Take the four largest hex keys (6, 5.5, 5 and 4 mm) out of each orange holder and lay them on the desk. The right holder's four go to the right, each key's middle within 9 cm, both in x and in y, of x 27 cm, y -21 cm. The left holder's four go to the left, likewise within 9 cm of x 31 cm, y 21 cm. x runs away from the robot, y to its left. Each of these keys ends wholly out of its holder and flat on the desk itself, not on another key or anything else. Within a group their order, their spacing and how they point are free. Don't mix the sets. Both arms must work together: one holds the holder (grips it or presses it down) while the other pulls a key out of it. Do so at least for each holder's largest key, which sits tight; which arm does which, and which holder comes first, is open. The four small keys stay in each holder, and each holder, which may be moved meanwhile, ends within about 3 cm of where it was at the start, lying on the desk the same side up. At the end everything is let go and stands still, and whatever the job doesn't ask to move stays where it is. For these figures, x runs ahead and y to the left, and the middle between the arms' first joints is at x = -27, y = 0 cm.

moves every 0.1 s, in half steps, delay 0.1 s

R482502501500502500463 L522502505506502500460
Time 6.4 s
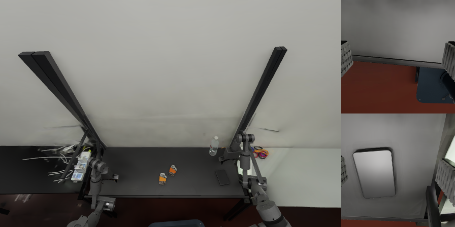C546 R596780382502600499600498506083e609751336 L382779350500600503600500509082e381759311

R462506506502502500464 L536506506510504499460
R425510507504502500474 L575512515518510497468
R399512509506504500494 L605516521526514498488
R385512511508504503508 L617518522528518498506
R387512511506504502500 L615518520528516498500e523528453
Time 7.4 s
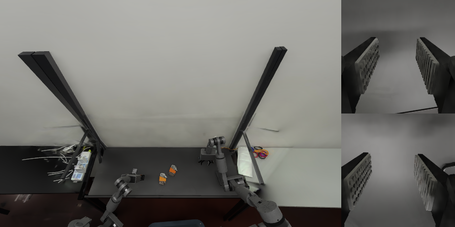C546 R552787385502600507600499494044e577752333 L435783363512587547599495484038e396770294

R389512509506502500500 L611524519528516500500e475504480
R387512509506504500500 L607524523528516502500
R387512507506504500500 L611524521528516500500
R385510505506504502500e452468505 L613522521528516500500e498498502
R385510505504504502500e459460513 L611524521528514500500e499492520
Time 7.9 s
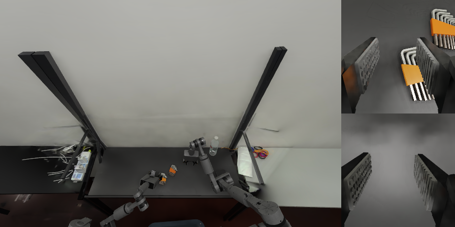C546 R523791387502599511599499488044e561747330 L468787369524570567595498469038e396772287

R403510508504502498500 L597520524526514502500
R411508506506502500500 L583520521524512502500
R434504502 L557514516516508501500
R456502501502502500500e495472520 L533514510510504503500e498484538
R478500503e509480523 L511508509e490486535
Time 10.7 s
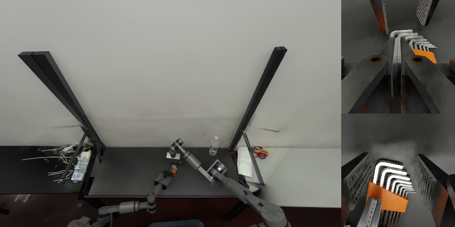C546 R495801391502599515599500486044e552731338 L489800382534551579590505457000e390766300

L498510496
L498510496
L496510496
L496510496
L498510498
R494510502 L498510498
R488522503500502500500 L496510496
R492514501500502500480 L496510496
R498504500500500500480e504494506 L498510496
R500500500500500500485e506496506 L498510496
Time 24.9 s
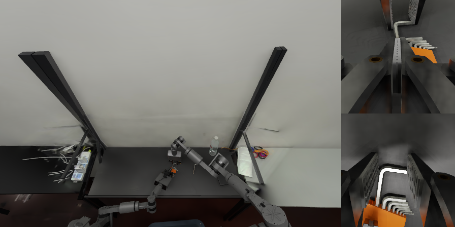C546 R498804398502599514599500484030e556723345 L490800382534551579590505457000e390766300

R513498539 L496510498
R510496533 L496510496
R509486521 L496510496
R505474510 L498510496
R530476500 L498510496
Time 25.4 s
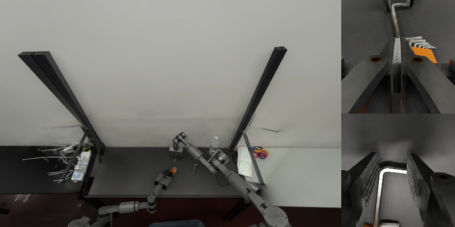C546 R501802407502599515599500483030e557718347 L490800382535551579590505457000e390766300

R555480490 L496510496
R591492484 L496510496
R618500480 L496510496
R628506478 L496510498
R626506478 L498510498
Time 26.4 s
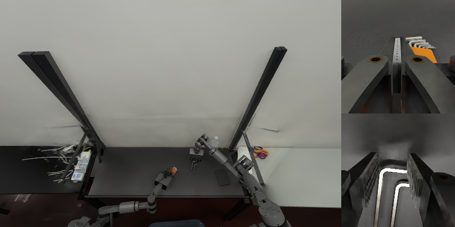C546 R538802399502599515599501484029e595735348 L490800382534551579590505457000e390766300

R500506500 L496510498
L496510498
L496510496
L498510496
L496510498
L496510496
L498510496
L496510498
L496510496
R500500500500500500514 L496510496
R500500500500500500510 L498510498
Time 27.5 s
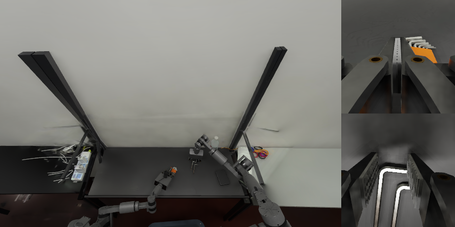C546 R537803400502599516599501484030e595736348 L490800382535551579590505457000e390766300

R500500500500500500508 L498510496
L496510496
L496510498
L496510496
R500488500 L496510496
R500476500 L498510498
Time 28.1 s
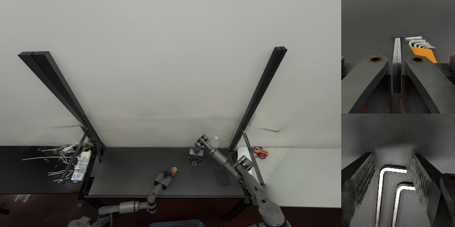C546 R537803399502599515599500484038e595736348 L490800382535551579590505457000e390766300

R478468493500502500500 L498510498
R457464485500504500500 L496510496
R420478473500508500500 L496510496
R396494465500510500500 L496510498
R382500458500508502500 L496510496
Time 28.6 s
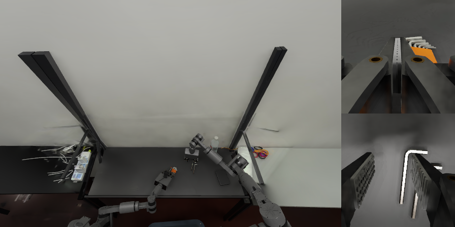C546 R526797395504599515598500479038e585733348 L490800382535551579590505457000e390766300

R385498456500510502500 L496510496
R398498461500508500500 L498510496
R412500468500506500500 L498510498
R441516484 L496510498
R468530500 L496510496
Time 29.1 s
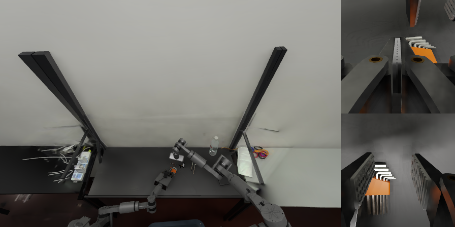C546 R500798386504599515596500472038e563730344 L490800382534551579590505457000e390766300

R488520501 L496510496
R498506500 L496510498
L498510498
L498510496
L496510496
L496510496
L496510498
L496510498
R494510506500496500500 L496510496
R487522509500492500500 L498510496
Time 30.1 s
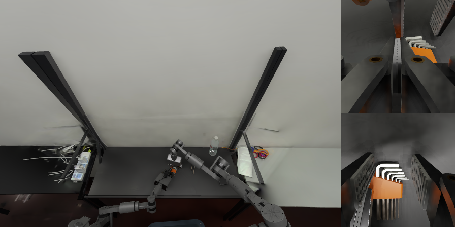C546 R498802387504599515596500472038e559730343 L490800382535551579590505457000e390766300

R492514505500496500481 L498510498
R498504500498500500481 L496510496
R500500500498500500486 L496510496
R498500500500500500492 L496510498
R500500500502500500493 L496510496
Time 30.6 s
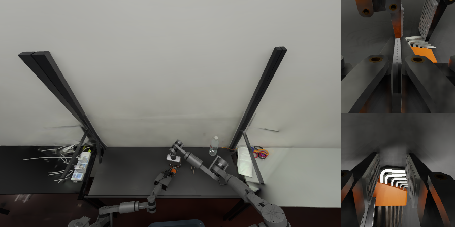C546 R497804388504599514597499475027e557729342 L490800382534551579590505457000e390766300

R500500500500502500493 L498510496
L498510498
L496510496
L496510496
R500500500500500500504 L496510496
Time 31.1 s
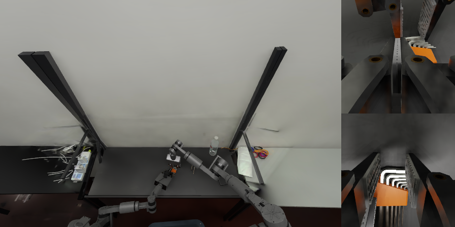C546 R497804388504599515597499475026e557728343 L490800382534551579590505457000e390766300

L496510496
L496510498
L496510498
L498510496
R500496502 L498510496
R502492506 L496510498
R507494520 L496510496
R510498535 L496510496
R513498545 L498510498
R513498547 L498510498
R515498547 L496510496
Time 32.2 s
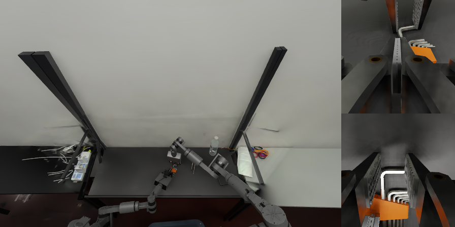C546 R498803395504599514597500474025e556724344 L490800382535551579590505457000e390766300

R515498547 L496510496
R511498539e491460513 L496510496
R510498531 L496510496
R509484523 L496510496
R505472512 L498510496
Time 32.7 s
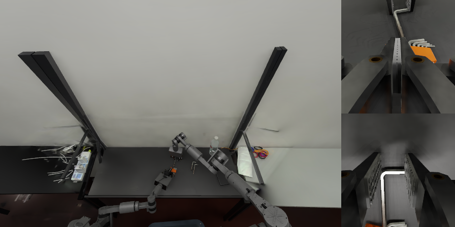C546 R501803405504599514597500474024e555717347 L490800382535551579590505457000e390766300

R526474506 L496510498
R548482501 L496510498
R582494499 L496510496
R602500499 L498510496
R610506501 L496510496
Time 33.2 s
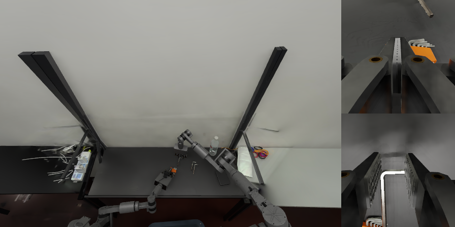C546 R513797406503599514597500475024e568721351 L490800382535551579590505457000e390766300

R608504501 L496510496
R580516501 L498510498
R552528501 L498510498
R524526498 L496510496
R508522499 L496510496
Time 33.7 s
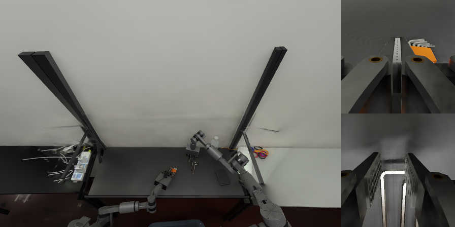C546 R533801406504599514597500474024e587729351 L490800382534551579590505457000e390766300

R502514500 L496510498
R500508500 L498510496
L498510496
L496510496
L496510496
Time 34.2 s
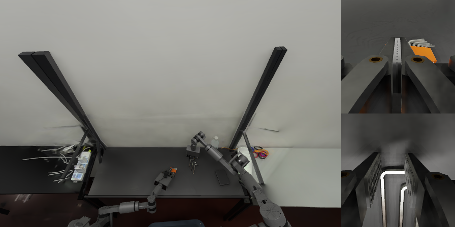C546 R533803406504599515597500474024e588730351 L490800382534551579590505457000e390766300

L498510498
L496510498
L496510496
L496510496
L496510498
R500500498500500500514 L498510496
R500500500500500500509 L498510496
R500500500500500500507 L496510498
L496510498
L496510496
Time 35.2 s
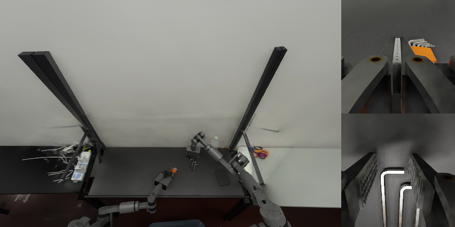C546 R533803406504599514597500474033e588730351 L490800382534551579590505457000e390766300

L496510496
R500486500 L498510496
R500472500 L498510496
R481466491 L496510498
R463466478 L496510498
R431480457 L496510496
R409494444502502500500 L496510496
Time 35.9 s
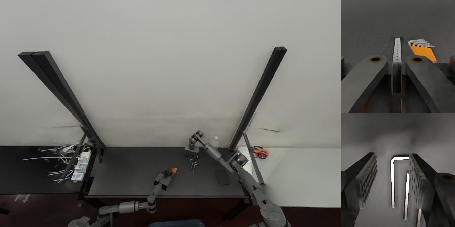C546 R528797402504599514597500474033e584729351 L490800382534551579590505457000e390766300

R400500437 L498510496
R400498437 L498510496
R411500444 L496510498
R425502451e436502474 L496510498
R450516475 L496510496
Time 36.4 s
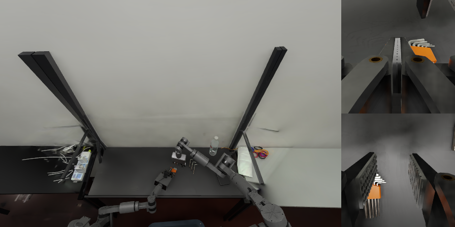C546 R505797387504599515596500474033e567729346 L490800382534551579590505457000e390766300

R466530494 L496510496
R488520503 L498510498
R498506500 L498510498
L496510496
L496510496
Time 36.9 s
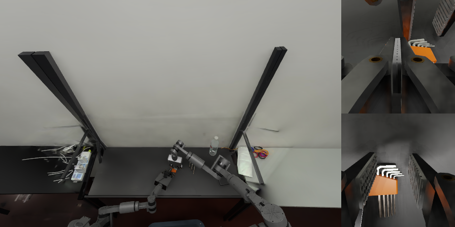C546 R499801386504599515596500473033e561730344 L490800382534551579590505457000e390766300

L496510498
L496510496
L498510496
L498510498
R498498502502500500466 L496510498
R496498502504500498466 L496510496
R496498502506498498478 L496510496
R496498502506498498500 L496510498
R498498504506498498500 L496510498
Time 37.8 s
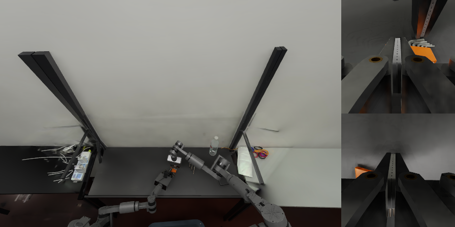C546 R498800386505598518597500474000e561730343 L490800382535551579590505457000e390766300

R496498504e505488508 L498510496
R496498502504498500500e505486510 L498510496
R500496506506498498500 L496510496
R498498504506498498500 L496510498
R498498502 L496510498
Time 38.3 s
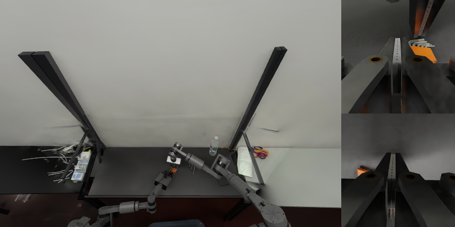C546 R498800387506597523597500476000e561728344 L490800382534551579590505457000e390766300

R498502500 L496510496
R500504500 L498510496
R500504500 L498510498
R500504500e503488508 L496510496
R500506500e505488508 L496510496
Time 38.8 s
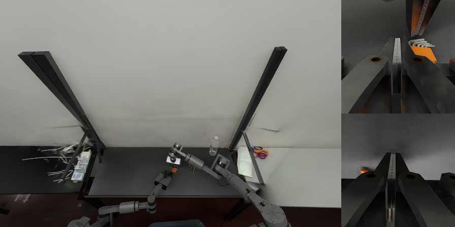C546 R497800387505597524597500477000e561728344 L490800382534551579590505457000e390766300

R502504504 L496510498
R500504502 L496510496
L496510496
R500502500 L496510498
R500504500 L496510498
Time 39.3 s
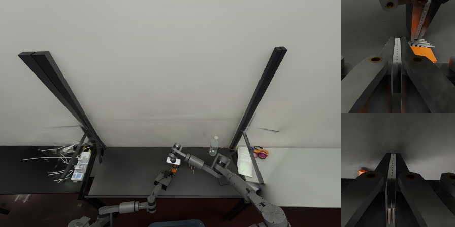C546 R497802387505597524597500477000e562727345 L490800382535551579590505457000e390766300

R500506500 L498510496
R500506500e504490506 L496510496
R500504500e503488508 L496510496
R502504500 L496510498
R502504500 L496510498
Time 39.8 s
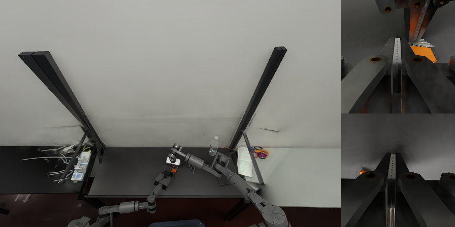C546 R497802387505597524597500477000e562726346 L490800382535551579590505457000e390766300

L498510496
R500500500 L498510496
L496510498
L496510496
L496510496
R500502500 L496510498
R500502500 L496510498
R502502504 L498510496
R502502506 L496510496
R501500508 L496510496
R503500512 L496510498
R501492508500500500533 L496510498
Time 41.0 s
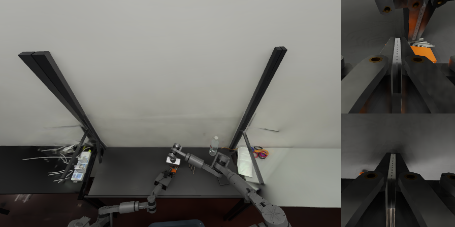C546 R497803388505597524597501477000e562725346 L490800382535551579590505457000e390766300

R500482502500500500533 L498510496
R500488502500500500529e503486508 L496510496
R500496502500500500510e504490506 L496510498
L498510496
L496510496
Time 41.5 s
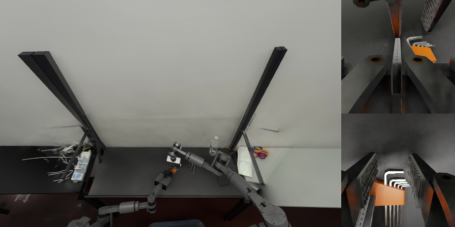C546 R497801389505597524597500477032e563723347 L490800382535551579590505457000e390766300

L496510498
L496510498
L496510496
L496510496
R516482493490490501500 L498510498
R531466484480480505500 L498510496
R514492499488490503500 L496510496
R489524507 L496510498
R486520499 L496510496
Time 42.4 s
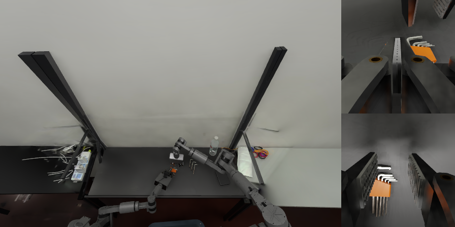C546 R501799388502599516599500484032e567722350 L490800382534551579590505457000e390766300

R494504498 L498510496
L498510498
L496510498
L496510496
L496510496
L498510496
L496510496
R494514502500498500500 L496510496
R486528501500496500500 L496510498
R490520497500498500483 L498510498
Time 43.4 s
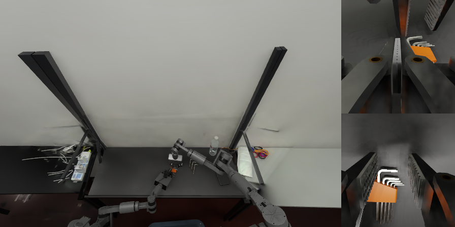C546 R498802389502599515599500485032e564723349 L490800382535551579590505457000e390766300

R496506498500500500483 L498510496
R498500500500500500488 L496510496
R500500500500500500493 L496510496
R500500502500500500493 L496510496
R500500500500500500493 L496510498
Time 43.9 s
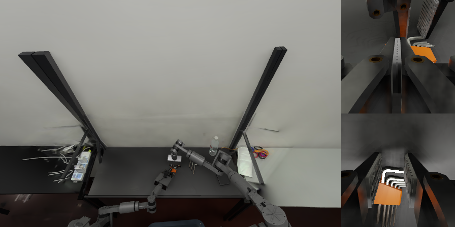C546 R497804388502599515599500487023e563723348 L490800382535551579590505457000e390766300

L496510498
L496510496
L496510496
L496510498
L498510498
L498510496
L496510496
L496510496
R500496504 L496510496
R502490506 L496510498
R505494520 L498510498
R506498532 L496510496
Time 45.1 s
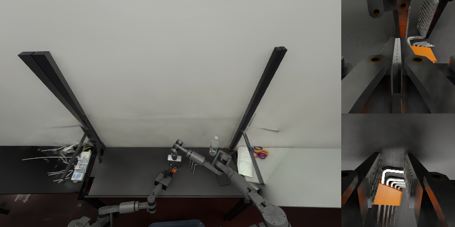C546 R498804389502599515599500487023e563722348 L490800382535551579590505457000e390766300

R509498539 L496510496e495492514
R509498541 L496510498e495490516
R509498543 L498508498
R509498543 L496510496
R510498537 L496510496
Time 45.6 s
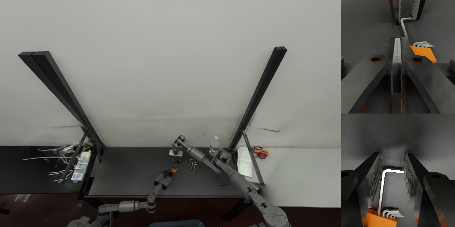C546 R500804399502599515599500486023e561718349 L490800382535551578590505457000e389765302

R508498531 L496510498
R503486520 L496510498
R501472510 L498510496e497494512
R531474512500502500490 L502498500e503488520
R563480516500506500490 L508484507
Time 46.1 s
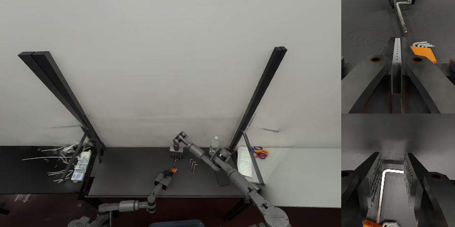C546 R502800405502599515599500486023e561714350 L490800382534552578590505457000e389764303

R605492525502508500490 L506478504
R632500531502510500490 L502472500
R607516523500508500490 L490476497490494501540
R567526516500504498490 L482484497482490503540
R528526506 L468484494468480502540
